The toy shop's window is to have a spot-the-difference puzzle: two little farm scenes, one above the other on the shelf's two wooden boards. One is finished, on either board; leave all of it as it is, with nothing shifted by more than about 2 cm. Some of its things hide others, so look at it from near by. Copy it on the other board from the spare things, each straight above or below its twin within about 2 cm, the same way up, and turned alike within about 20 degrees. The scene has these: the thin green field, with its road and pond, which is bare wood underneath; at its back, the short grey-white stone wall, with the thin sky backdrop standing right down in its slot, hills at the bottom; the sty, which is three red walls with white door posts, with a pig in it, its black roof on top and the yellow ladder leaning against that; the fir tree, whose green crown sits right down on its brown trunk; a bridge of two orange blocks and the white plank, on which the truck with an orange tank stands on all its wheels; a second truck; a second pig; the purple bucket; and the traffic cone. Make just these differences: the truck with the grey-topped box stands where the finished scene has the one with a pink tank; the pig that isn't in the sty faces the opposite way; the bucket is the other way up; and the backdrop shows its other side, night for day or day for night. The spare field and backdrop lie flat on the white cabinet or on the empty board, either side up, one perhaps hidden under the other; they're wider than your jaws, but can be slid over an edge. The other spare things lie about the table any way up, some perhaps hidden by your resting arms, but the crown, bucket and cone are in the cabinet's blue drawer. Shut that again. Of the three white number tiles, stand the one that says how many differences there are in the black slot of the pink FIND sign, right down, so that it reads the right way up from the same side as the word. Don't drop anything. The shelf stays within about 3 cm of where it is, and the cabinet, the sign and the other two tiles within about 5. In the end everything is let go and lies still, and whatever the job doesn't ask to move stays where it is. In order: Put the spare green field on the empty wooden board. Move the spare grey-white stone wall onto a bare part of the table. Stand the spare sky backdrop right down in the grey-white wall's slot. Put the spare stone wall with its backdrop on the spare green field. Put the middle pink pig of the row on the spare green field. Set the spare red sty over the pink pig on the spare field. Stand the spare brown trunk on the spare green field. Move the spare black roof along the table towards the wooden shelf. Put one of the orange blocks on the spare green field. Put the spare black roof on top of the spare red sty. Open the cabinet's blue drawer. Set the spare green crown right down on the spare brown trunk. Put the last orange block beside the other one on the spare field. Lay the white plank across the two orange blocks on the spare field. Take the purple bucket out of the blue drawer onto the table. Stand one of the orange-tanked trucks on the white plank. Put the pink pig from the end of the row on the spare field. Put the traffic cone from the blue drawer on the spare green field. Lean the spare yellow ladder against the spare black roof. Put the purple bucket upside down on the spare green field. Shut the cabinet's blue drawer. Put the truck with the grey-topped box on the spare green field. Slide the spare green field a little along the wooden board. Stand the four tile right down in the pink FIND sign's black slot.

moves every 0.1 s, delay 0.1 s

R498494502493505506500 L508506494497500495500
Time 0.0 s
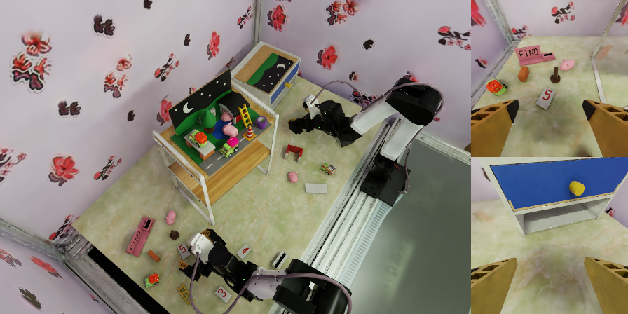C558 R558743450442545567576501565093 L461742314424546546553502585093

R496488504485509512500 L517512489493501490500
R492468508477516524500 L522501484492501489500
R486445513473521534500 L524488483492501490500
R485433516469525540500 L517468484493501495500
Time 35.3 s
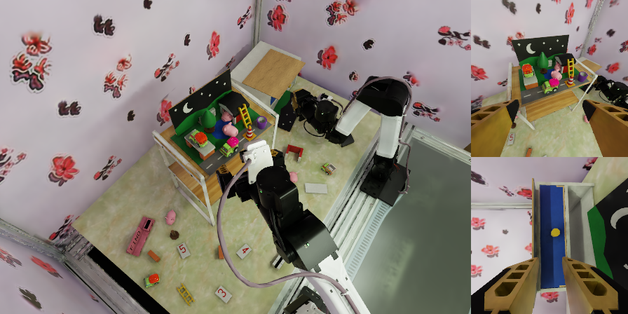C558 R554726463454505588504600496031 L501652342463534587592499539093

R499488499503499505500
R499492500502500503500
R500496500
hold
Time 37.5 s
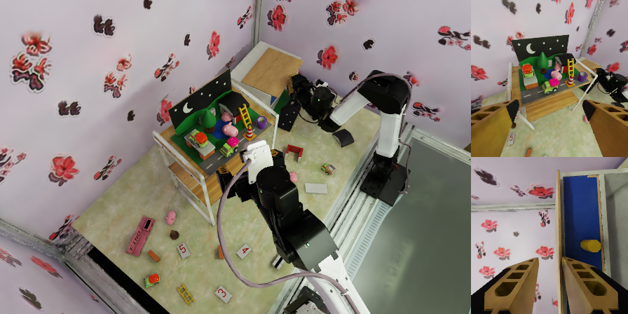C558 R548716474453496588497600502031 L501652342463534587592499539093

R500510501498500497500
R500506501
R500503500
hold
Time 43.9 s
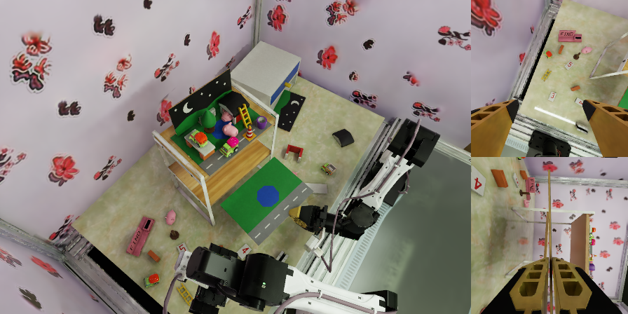C558 R536715334404502527496400493003 L477693283452587513526500597093

R493491495492500505497
R495490496492500505497
R498493498493500504497
R499495499493500504497
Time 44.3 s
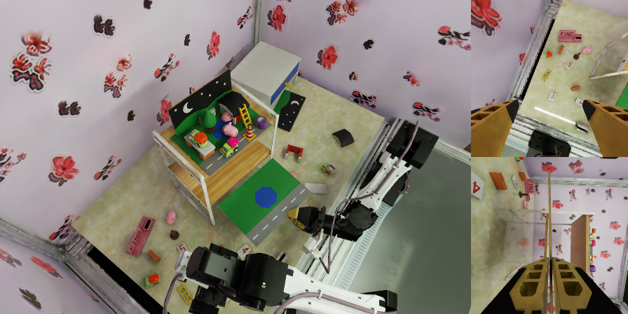C558 R535714333404501527497400494003 L477693283452587513526500597093

R499495499493500504497
R499495499493500504497
R499495499494500504497
R499495499495500503497
R499497499496500502497
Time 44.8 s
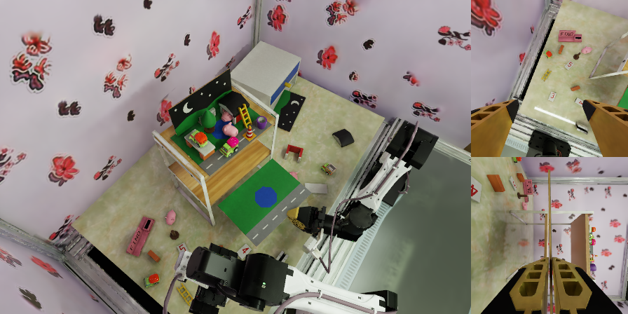C558 R534713333404500527499400498003 L477693283452587513526500597093

R500498500
hold
hold
hold
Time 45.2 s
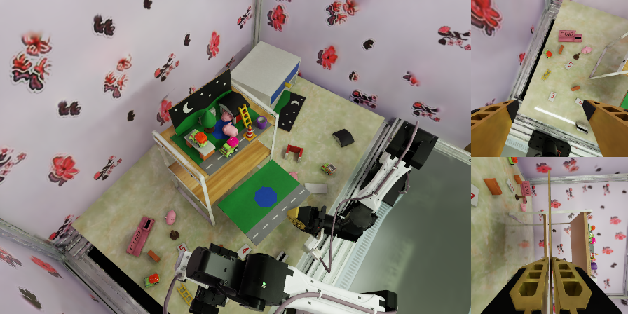C558 R534713333404500527501400501003 L477693283452587513526500597093

R504501504501499499497
R508501508500498499497
R508501509
R508500511500497500497
R503494511
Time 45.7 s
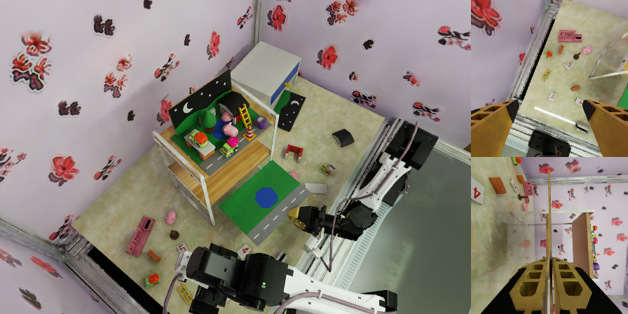C558 R535715334403501526499400500003 L477693283452587513526500597093

R500491513
R497490513
R496490514
R495491514499498501497
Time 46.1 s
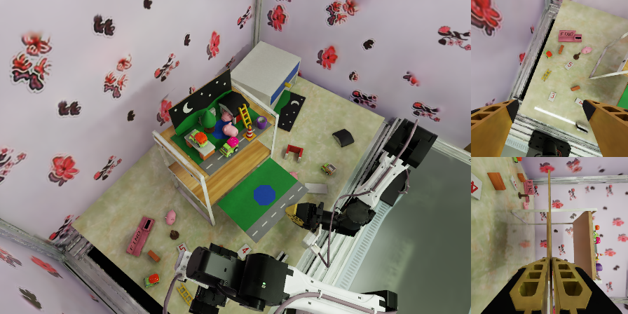C558 R534716337403501525499400500003 L477693283452587513526500597093

R494492514
R491497515500497500497
R488504516502497499497
R482498516501497500497
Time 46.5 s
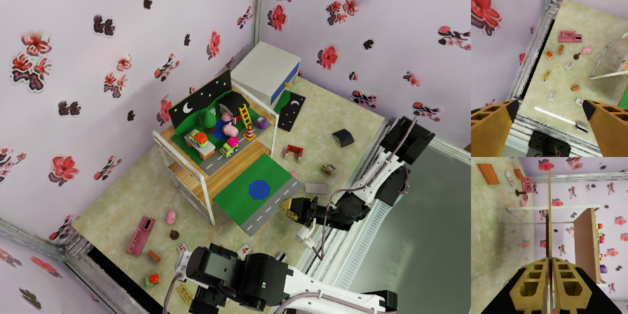C558 R529715341403501525499400501003 L477692283452587513526500597093

R478490515499498502497
R478490515499497502497
R478491515499497502497
R479496515500497501497
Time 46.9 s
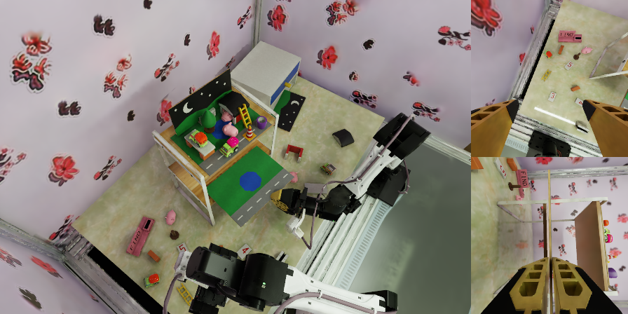C558 R522714348403500525501400502003 L477692283452587513526500597093

R480498516
R483500513500498500497
R486503511501499500497
R491507505
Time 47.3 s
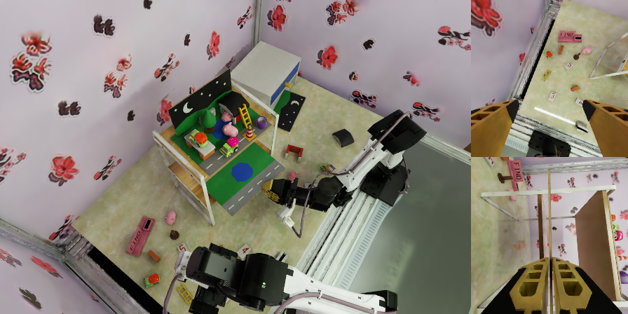C558 R516713355403499526502400503003 L477692283452587513526500597093

R494509501
R497506498
R499503498500499501497
hold
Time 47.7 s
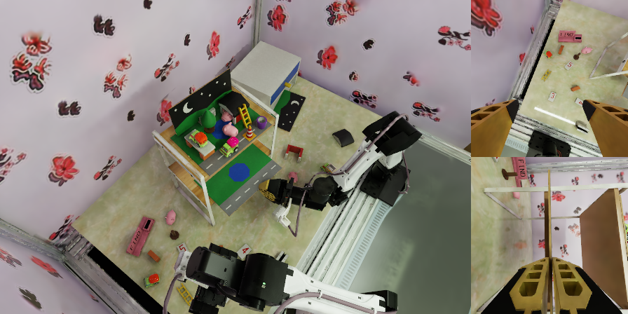C558 R515716356403500525500400501003 L477692283452587513526500597093

hold
hold
hold
hold
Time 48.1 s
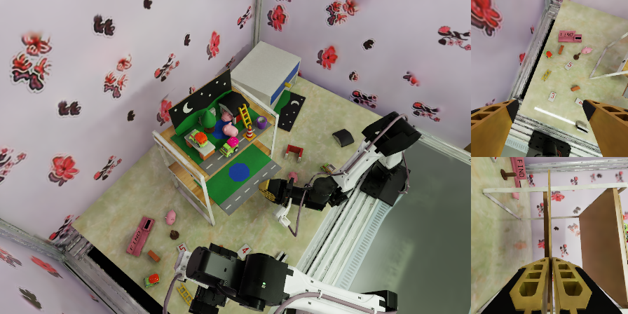C558 R515716356403500525501400502003 L477692283452587513526500597093

hold
hold
hold
hold
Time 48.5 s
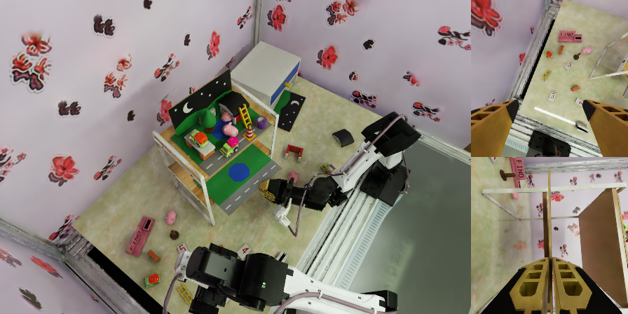C558 R514716356403499525501400502003 L477692283452587513526500597093

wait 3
R500501499
R500502499
R500503499
R500503500500500500533
R501503500500501500533
R501502500499501500523
hold
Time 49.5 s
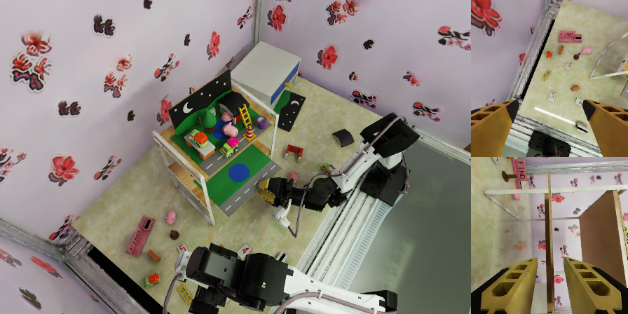C558 R514717356403499524501400501035 L477692283452587513526500597093

R507497499500501499500
R512495496501501498500
R519493496501502498500
R527491496500502497500
R530492490496497498500
R529493486491493498500
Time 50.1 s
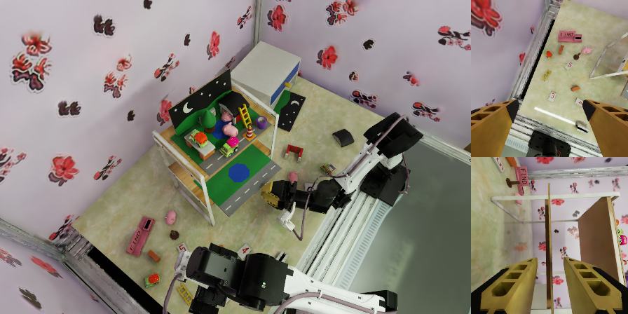C558 R518716352402500521501400502035 L477692283452587513526500597093

R524507472479482496500
R520519459468472492500
R517533453459467485508
R518540450454464478508
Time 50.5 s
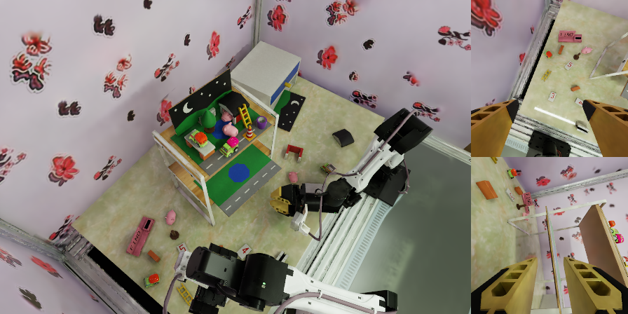C558 R523717344400504504497403522037 L477692283452587513526500597093

R519541446451466470512
R520540443449467464508
R524541449451471456511
R526540453452474451507
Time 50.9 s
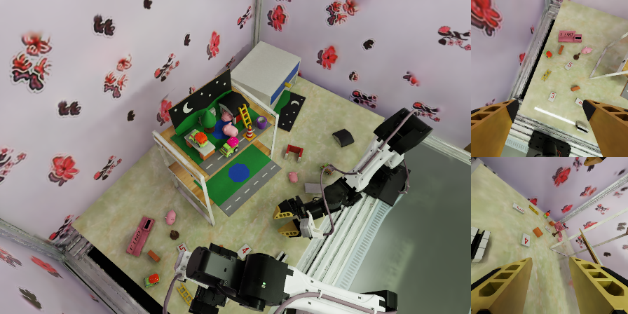C558 R528729328409522465461427556051 L477692283452587513526500597093

R531544461459479447500
R535551468465483444500
R531544481477488454500
R524533491486492466500
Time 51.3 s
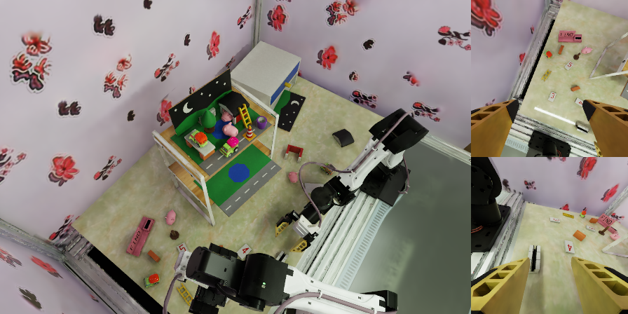C558 R534740316433537436427479565056 L477692283452587513526500597093

R514517497493497482500
R506506498495500494500
R503503499498501498500
R502502500
